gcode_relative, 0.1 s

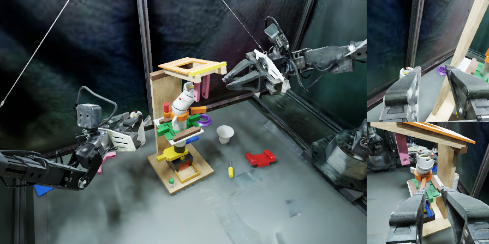R 214 -145 280, 17 97 -14, 98 -18 0, 19. L 291 94 191, 65 -76 2, -74 -62 25, 35. Camera -225 189 633, 67 -32 -67, -42 -91 1

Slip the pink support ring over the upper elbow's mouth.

T1 G91 G1 X0.0 Y0.0 Z0.0 A0.0 B0.0 C0.0 S20.5
T2 G91 G1 X1.3 Y13.5 Z-16.7 A2.6 B2.1 C4.5 S35.7
